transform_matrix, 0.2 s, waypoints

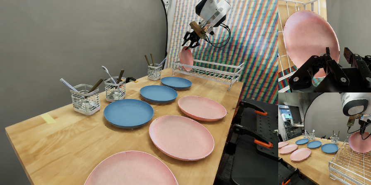R 682 -437 217, 63 -1 -78, 78 -5 63, 37. Camera 230 630 319, 59 -69 -42, -75 -66 3
matrix: 0.050 0.777 0.628 0.682 0.998 -0.054 -0.012 -0.437 0.025 0.627 -0.778 0.217; gripper: 0.037

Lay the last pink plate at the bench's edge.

matrix: 0.052 0.786 0.616 0.687 0.999 -0.047 -0.024 -0.443 0.010 0.616 -0.788 0.216; gripper: 0.032
